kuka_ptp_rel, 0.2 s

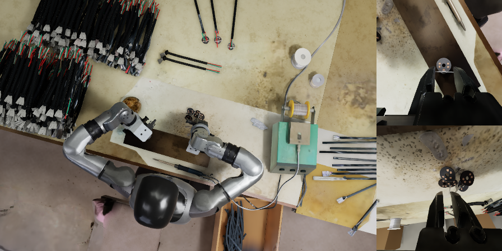R joints -85 -56 70 -31 -28 1 77, 278 -51 46, 47 9 -88, 4 99 12, 13. L joints -82 93 -77 -23 -39 1 -76, 181 131 43, -24 -43 -87, -88 48 0, 30. Camera 112 -58 1452, 10 3 -99, 28 -96 0

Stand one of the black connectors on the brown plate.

R: PTP_REL {A1 0.04, A2 -0.22, A3 -0.02, A4 0.20, A5 0.11, A6 -0.57, A7 -0.55}
R: GRIP(12.4)
L: PTP_REL {A1 0.03, A2 0.03, A3 0.13, A4 0.03, A5 -0.05, A6 0.04, A7 -0.12}
L: GRIP(0.0)
